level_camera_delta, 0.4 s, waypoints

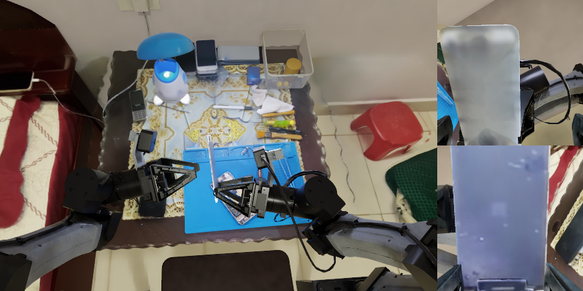R 7 562 154, -98 -1 18, 7 89 44, 60. L -55 523 181, 98 -9 19, 2 -88 -47, 89. Camera 731, 0 91 41, 100 0 0

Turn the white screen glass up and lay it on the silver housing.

R505477497496507510493 L545495510496501499501
